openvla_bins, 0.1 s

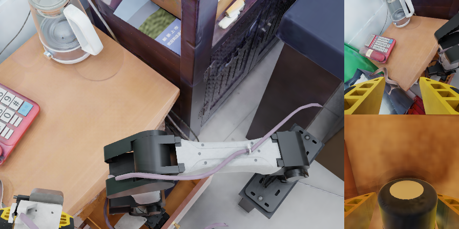R -81 282 1116, -14 45 88, -77 -61 18, 77. L -203 152 593, -15 -49 86, 95 18 27, 49. Camera 833, 0 -38 -92

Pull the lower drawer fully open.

127 128 128 128 128 128 208 128 128 128 128 128 128 135
